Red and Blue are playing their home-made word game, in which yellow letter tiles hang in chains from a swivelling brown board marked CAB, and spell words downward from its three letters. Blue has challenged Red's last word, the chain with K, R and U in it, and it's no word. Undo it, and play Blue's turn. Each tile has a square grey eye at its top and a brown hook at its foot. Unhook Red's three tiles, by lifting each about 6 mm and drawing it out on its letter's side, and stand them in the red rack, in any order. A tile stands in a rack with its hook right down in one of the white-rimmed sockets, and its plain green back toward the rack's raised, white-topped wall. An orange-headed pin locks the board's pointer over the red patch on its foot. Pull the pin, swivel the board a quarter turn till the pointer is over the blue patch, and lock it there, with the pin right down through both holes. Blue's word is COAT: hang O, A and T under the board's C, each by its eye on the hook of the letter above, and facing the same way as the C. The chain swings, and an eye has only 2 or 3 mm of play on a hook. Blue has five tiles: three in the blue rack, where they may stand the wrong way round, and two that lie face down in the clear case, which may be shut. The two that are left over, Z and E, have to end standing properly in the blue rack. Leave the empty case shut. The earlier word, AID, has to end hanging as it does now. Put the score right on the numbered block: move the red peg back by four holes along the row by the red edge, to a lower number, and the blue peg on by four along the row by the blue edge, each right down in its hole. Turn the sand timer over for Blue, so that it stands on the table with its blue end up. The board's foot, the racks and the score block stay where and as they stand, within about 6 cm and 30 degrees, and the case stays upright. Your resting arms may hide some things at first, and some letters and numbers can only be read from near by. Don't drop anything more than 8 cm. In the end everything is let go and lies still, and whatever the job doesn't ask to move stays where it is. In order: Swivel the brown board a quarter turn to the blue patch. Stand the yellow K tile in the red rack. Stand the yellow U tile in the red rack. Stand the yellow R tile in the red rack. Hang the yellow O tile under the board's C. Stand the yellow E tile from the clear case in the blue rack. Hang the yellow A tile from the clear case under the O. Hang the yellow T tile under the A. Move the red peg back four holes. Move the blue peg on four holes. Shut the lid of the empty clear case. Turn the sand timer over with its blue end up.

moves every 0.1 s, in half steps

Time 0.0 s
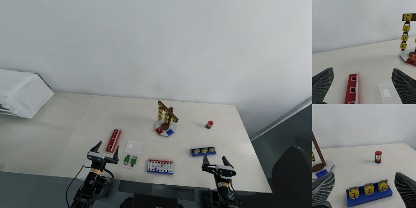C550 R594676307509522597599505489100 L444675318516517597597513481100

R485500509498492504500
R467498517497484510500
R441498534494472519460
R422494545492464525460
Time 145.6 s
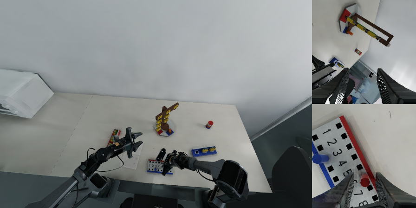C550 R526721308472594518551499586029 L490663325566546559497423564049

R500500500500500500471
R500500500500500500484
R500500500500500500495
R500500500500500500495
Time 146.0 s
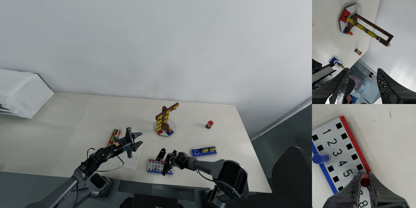C550 R526721308472594518551499586013 L490663325566546559497423564049

R500500500500500500495
R500492500
R500482500
R500472500
R498464500
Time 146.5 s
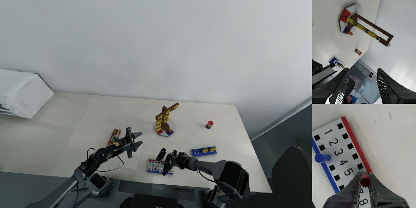C550 R526719307472595517551499586013 L490663325566546559497423564049

R474466502498502496490
R450474505495500490490
R430482508493500487490
R424492507490500481490
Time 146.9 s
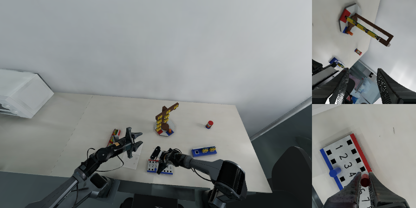C550 R517716308476596515550500586013 L490663325566546559497423564049

R430498506490502481490
R436500504490502481490
R460506504495502486490
R478512504497502490490
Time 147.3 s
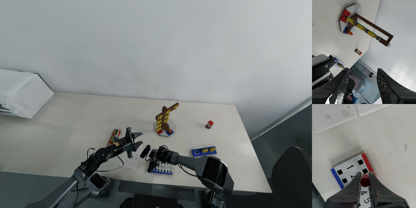C550 R507717308483598510551500586013 L490663325566546559497423564049

R494508505499502494490
R498502504
R500496504
R502496504
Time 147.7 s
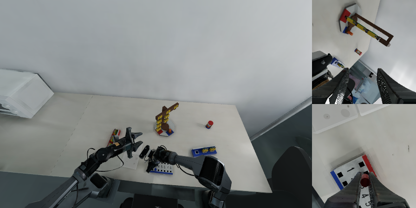C550 R506718308484598509551500586013 L490663325566546559497423564049

R503496506
R503496506
R502496504
hold
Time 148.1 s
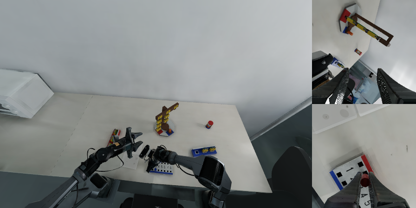C550 R506718309485598510551499586013 L490663325566546559497423564049

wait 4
R500502500
R500506500
R500508500
R500510500
R500508500
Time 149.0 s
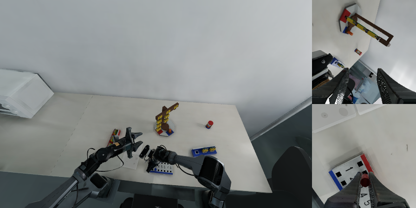C550 R506718309486599510551499586013 L490663325566546559497423564049

R498508502
R498506502
R498504500
R498504500
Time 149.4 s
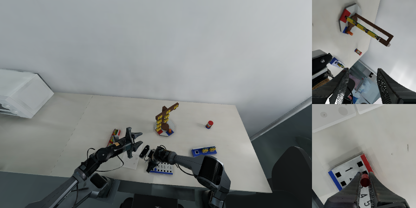C550 R506719309486599510551499586013 L490663325566546559497423564049

hold
hold
hold
R504504498
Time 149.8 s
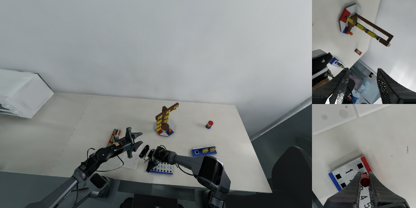C550 R506719309485598510551499586013 L490663325566546559497423564049

R504502498
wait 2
R502502502
R503502506
R499502506
R496502504
R496502504
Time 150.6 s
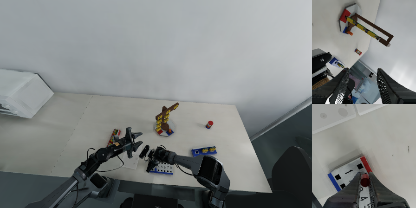C550 R506719309485598510551499586013 L490663325566546559497423564049

R496500504
R498500504502500504490
R498500504505500506490
R498500504503502506490
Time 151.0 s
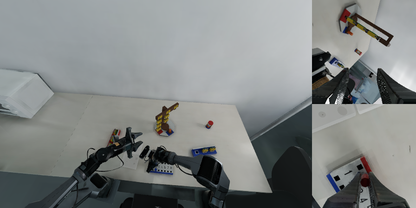C550 R506721309485598510551499586013 L490663325566546559497423564049

R498496504
R498492504
R498492504
R498492504
R498492504
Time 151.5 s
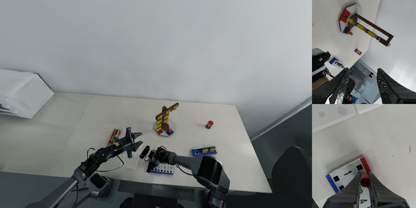C550 R506721309484598511551499586013 L490663325566546559497423564049

R498494504
R498496502
hold
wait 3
R500502498504500504490 L504506502503508510500
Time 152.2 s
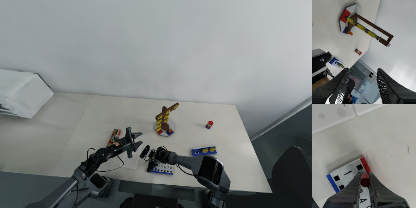C550 R506720309484598511551499586013 L490663325566546559497423564049

R500506496507498509490 L508512503506516520500
R500508496507500513490 L515518507513532535500
R500510496509498513490 L517528508518546546500
R500506498507498509490 L517536510523556554477
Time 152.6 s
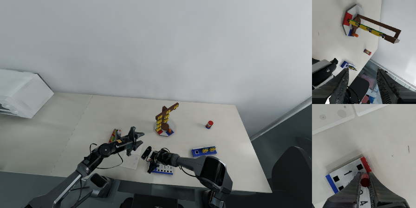C550 R506721309477596515552499585013 L492666326566555551522421557044

R498504498 L515540509523562556477
R500504498502498500520 L509542509521566554487
R500502498502498498520 L505546510519568552500
R505482493500498498515 L501546508517570549500
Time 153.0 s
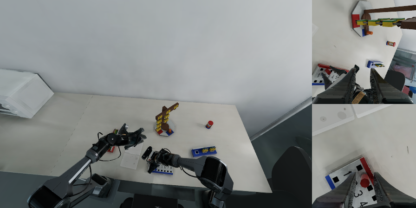C550 R506721309475596516553499585031 L493674328562570534561429534026

R513460487 L497548508516572547500
R521444472 L491550509514574545500
R530440455497498494500 L487554509514576545500
R534464435495498490500 L485556507512578543500
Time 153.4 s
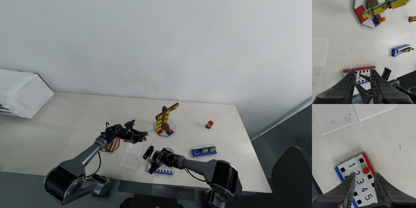C550 R509711306474595517552499585031 L491683329554583516584446499026

R535486418493498489500 L481556508510578541500
R528508433495498490500 L479556508508578539500
R520516454497500492500 L475556510508578537500
R512514477499500494500 L473554511508578537500
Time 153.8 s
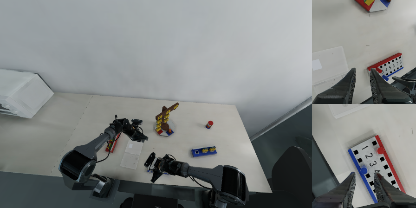C550 R512711296478596514552499585031 L487693332538592501585465460026

R505508491 L475554510508580537500
R500502496 L475552510506580538500
L475548512505580536500
R500502496 L473544517505580536500
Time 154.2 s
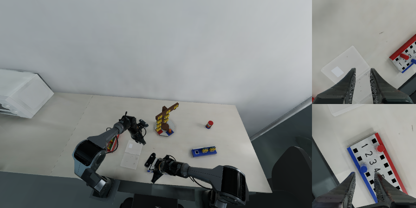C550 R513712296479597515553499585031 L483701335517598492564482426026

R500502496 L474542519505580536500
L476538520503582536500
L476536522503582536500
L478534526503578534500
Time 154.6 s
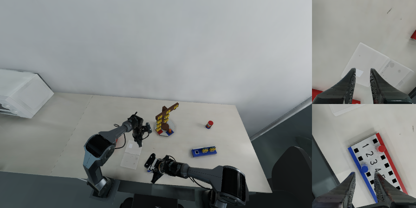C550 R513712296479597515552498585031 L479708339495600492528493404026

L481532528503576534500
L484530526501566530500
L486528523500558526500
L490528517500540518500
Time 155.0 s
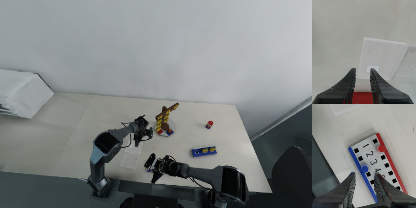C550 R513712296479597515552498585031 L476713343478597497493495400026

L493526513501528512500
L499518508503516506500
L500510502502508502500
L500506498
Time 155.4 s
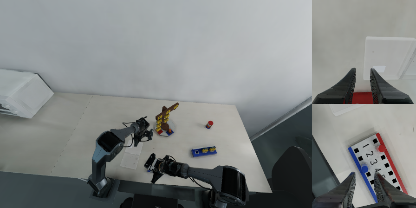C550 R513712296479597515552498585031 L475715345475597500485496401026

L500504496
hold
hold
hold
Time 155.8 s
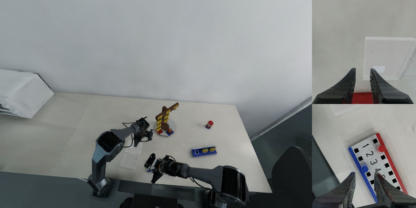C550 R513712296479597515552498585031 L475716344475597500485496401026

hold
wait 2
R498514504
R495530507496500498500
R491540509
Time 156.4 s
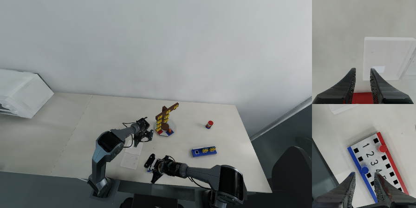C550 R513714296480597514552498586031 L475716344475597500484496401026

R489544509
R487536509
R489532509
R493520507
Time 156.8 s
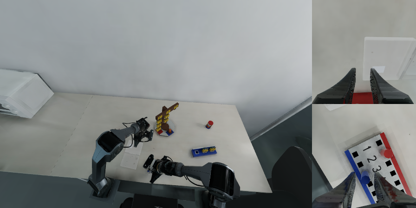C550 R511720297480597513551499586031 L475716344475597500484496401026

R497510506
R498502504
R500502504
hold
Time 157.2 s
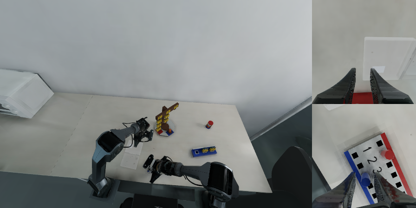C550 R511721297480597513551499586031 L475716344475597500484496401026

hold
hold
hold
hold
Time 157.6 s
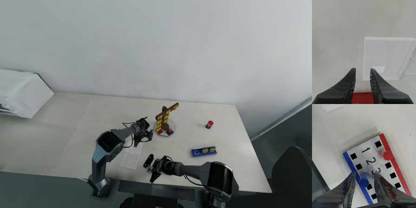C550 R511721297479597513552499586031 L475716344475597500484496401026

R500500500500500500475
R500500500500500500475
R500500500500500500487
R500500500500500500495
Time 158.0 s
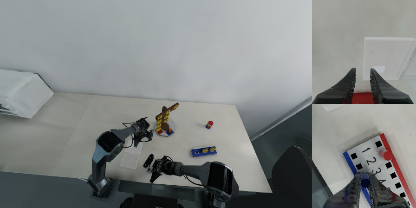C550 R511721297479597513552499586013 L475716344475597500484496401026

R500500500500500500495
R500500500500500500495
R500490498
R498482496
R499472494
R499462494
R522464496498500496490
R544470496495500492490
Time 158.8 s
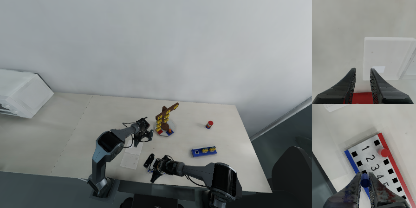C550 R513718297480597513552499585013 L475716344475597500484496401026

R568482494493498487490
R584490492490498483490
R585496490490498483490
R579498491490498483490
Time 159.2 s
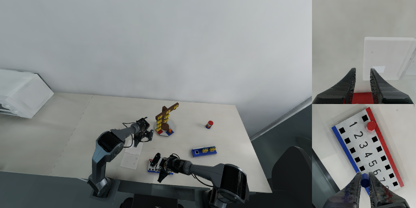C550 R525717296488599508551499586013 L475716344475597500484496401026

R555504491493500489490
R534508495495500492490
R516504497
R508498497
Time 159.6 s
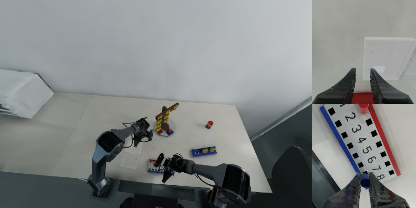C550 R530718296493600505551499586013 L475716344475597500484496401026

R504496498
R502496498
R502496500
R502496500
R502496500
R500496498
hold
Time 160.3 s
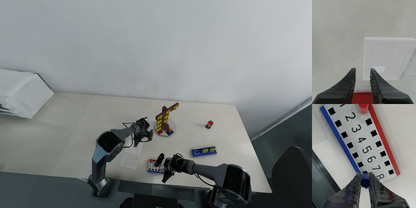C550 R530718296492600505551499586013 L475716344475597500484496401026

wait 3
R502502500
R504506500500498500490
R504508500
R504510500
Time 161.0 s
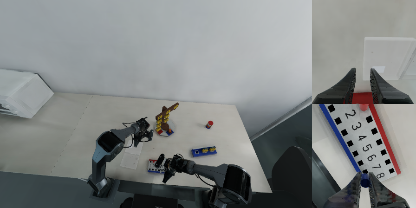C550 R531718295493600505551499586013 L475716344475597500484496401026

R500508502
R498506504
R498506504
R498506504
R498506504
R498506502
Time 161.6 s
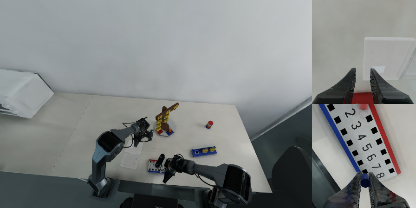C550 R531718295493600505551499586013 L475716344475597500484496401026

R498504502
R500504500
hold
hold
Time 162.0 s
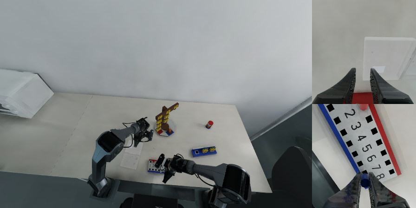C550 R531719295492600505550499586013 L475716344475597500484496401026

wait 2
R496500502
R494500505
R492500505
R491500507
R493502507
R492502505
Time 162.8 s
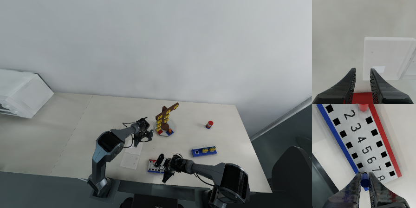C550 R531720296493600505550499586013 L475716344475597500484496401026

R494500505502500504490
R496500502505500506490
R496500502505500506490
hold
